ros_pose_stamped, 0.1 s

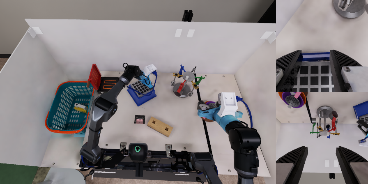R 208 -285 483, 78 -2 -63, 1 100 -2, 63. L 477 -27 252, 28 -47 -84, -85 -52 1, 55. Camera -89 29 1077, 50 3 -86, 4 -100 -1
right_pose: {position: {x: 0.2081, y: -0.2854, z: 0.4825}, orientation: {x: 0.000, y: 0.903, z: -0.009, w: 0.429}}
right_gripper: {position: 0.0633}
left_pose: {position: {x: 0.4773, y: -0.0275, z: 0.2521}, orientation: {x: 0.837, y: -0.467, z: 0.247, w: 0.143}}
left_gripper: {position: 0.0546}

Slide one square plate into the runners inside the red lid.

right_pose: {position: {x: 0.2078, y: -0.2852, z: 0.4828}, orientation: {x: -0.001, y: 0.903, z: -0.009, w: 0.430}}
right_gripper: {position: 0.0640}
left_pose: {position: {x: 0.4799, y: -0.0256, z: 0.2476}, orientation: {x: 0.839, y: -0.461, z: 0.253, w: 0.140}}
left_gripper: {position: 0.0555}
